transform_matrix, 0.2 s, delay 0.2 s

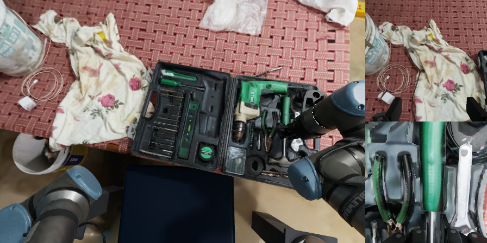R 385 -315 53, -7 0 -100, -2 -100 0, 22. L 376 496 428, 46 2 -89, 2 -100 -1, 88. Camera 221 -15 737, 23 10 -97, 16 -98 -6
right matrix: 0.997 -0.024 -0.071 0.385 -0.024 -1.000 0.003 -0.315 -0.071 -0.001 -0.997 0.053; gripper: 0.022
left matrix: 0.885 0.018 0.465 0.376 0.012 -1.000 0.015 0.496 0.465 -0.008 -0.885 0.428; gripper: 0.088

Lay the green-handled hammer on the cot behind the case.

right matrix: 0.997 -0.024 -0.073 0.385 -0.024 -1.000 0.001 -0.315 -0.073 0.001 -0.997 0.044; gripper: 0.019
